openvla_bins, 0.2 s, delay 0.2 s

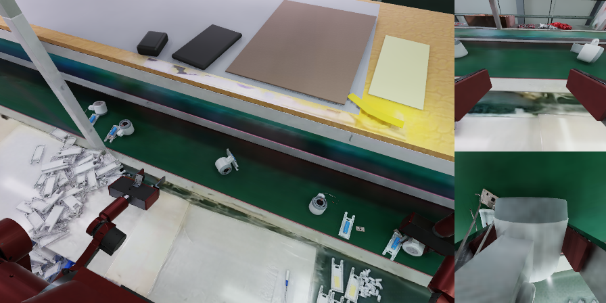R 656 330 915, 5 58 81, 78 48 -40, 59. L -296 98 1025, 36 -45 82, 92 29 -25, 92. Camera 952, 0 -61 -79

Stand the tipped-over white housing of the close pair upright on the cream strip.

132 112 111 139 125 126 132 128 128 128 128 128 128 254
